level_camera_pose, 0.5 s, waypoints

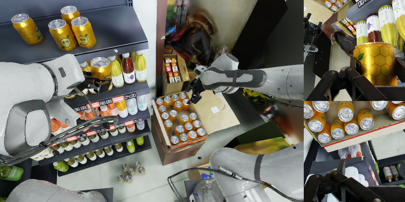R 215 814 560, -43 90 -3, -6 -6 -100, 89. L -174 421 368, 33 67 66, -89 -2 46, 64. Camera 410, 0 84 55, 100 0 0
R554703390457590497494494400089 L456605342533567566411498546064

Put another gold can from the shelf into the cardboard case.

R545648382450581470543494410089 L496619346536578551420498560023
